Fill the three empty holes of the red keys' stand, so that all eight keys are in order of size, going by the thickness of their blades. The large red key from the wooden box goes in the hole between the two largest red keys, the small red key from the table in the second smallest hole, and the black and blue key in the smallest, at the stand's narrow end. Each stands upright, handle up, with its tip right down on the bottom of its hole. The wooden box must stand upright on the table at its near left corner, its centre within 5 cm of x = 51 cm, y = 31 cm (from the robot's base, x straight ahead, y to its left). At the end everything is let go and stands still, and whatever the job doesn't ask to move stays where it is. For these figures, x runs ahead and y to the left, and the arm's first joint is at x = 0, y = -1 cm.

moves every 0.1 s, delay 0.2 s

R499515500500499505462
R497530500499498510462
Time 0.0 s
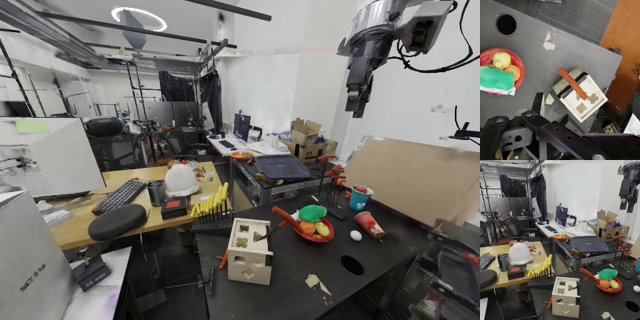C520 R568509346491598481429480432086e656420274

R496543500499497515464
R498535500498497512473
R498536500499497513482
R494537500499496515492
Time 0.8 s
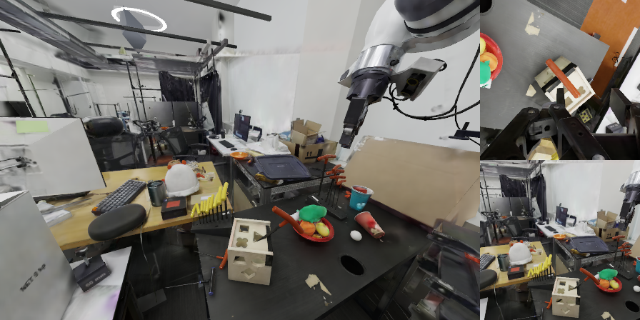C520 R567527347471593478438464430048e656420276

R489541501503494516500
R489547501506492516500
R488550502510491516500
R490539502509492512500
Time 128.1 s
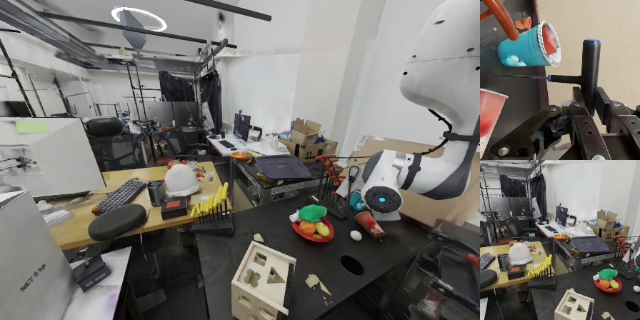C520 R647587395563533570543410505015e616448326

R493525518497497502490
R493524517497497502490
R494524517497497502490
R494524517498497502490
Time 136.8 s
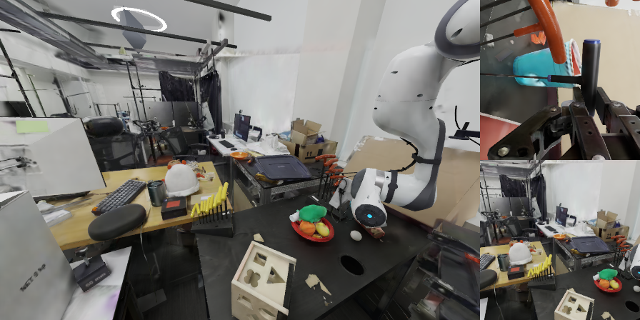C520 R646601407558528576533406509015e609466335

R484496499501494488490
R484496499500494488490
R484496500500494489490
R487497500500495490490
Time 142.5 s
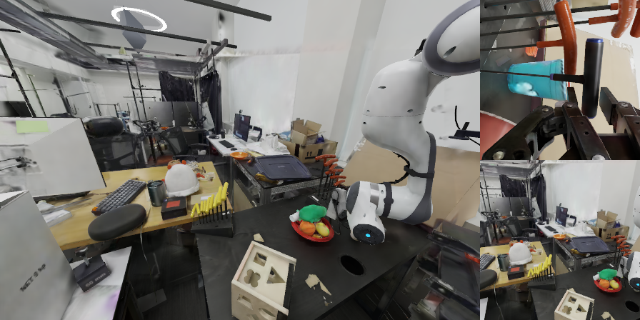C520 R638601405554517582513402512027e600472331

R477454472
R477443473
R478437472
R485451480
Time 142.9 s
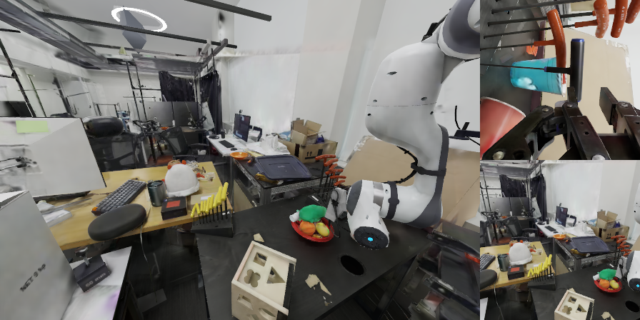C520 R631595397554518582514402512027e599465325

R493467488
R500482495
R504491500
R503496501
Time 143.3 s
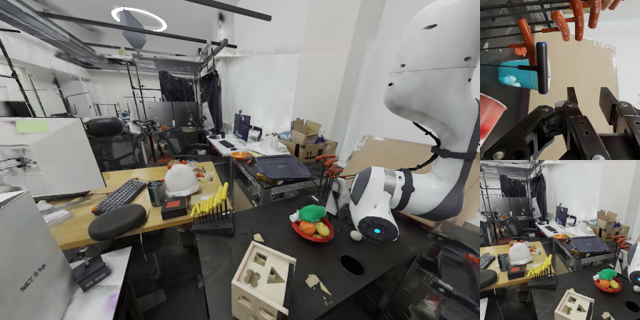C520 R626583391553519583515402512027e601454318

R502498502
R500499502
R499501502
R499502502
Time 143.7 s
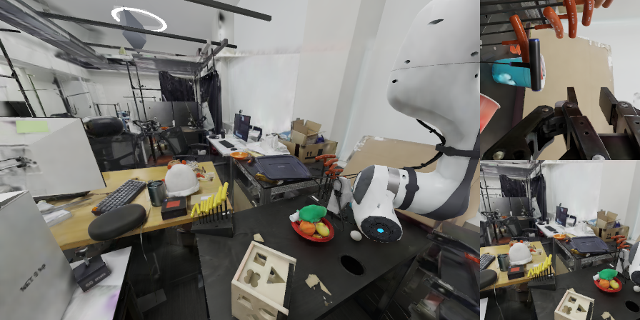C520 R627581391553517583513402511027e602452317

R500503501
R500503502
R500502502
R499502502
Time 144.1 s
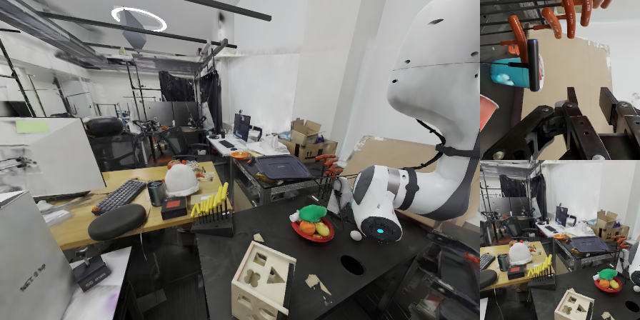C520 R627581391554516583513401511027e602452318

R499502501
R499502501
hold
hold
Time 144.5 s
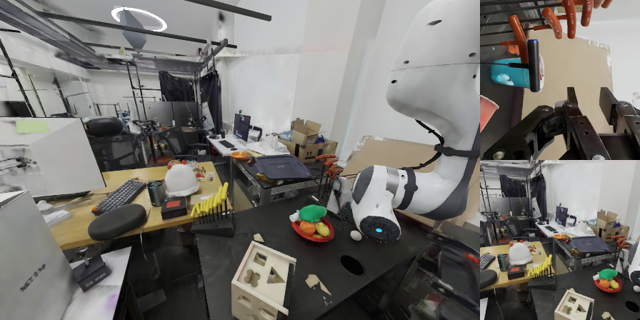C520 R627581391554516583513401511027e602453318

hold
hold
hold
hold
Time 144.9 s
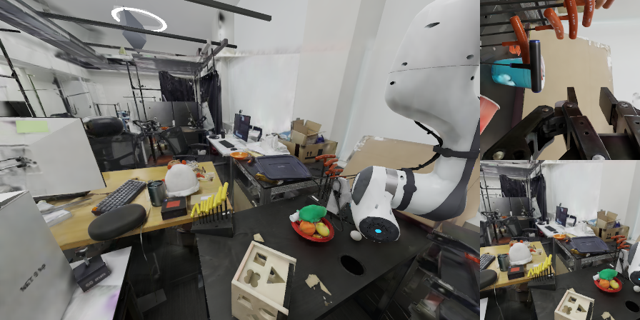C520 R627582391554516583513401511027e602453318

hold
hold
hold
hold
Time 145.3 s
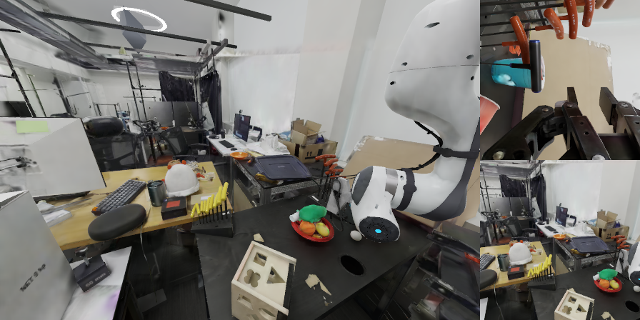C520 R627582391554516583513401511027e602453318

hold
hold
hold
hold
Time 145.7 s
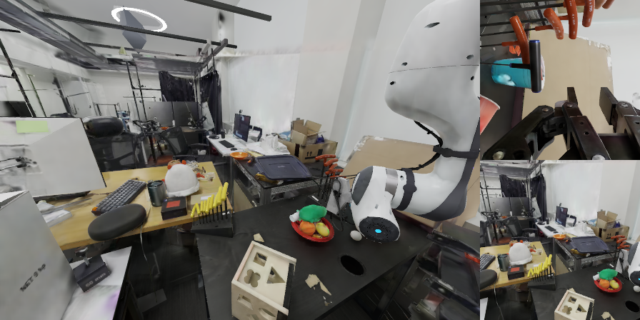C520 R627582391554516583513401511027e602453318

hold
hold
hold
hold
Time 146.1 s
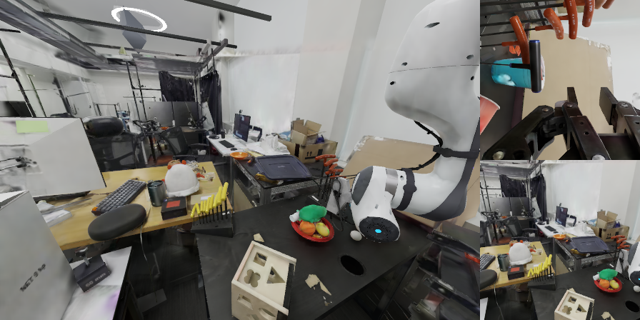C520 R627582392554516583513401511027e602453318

done
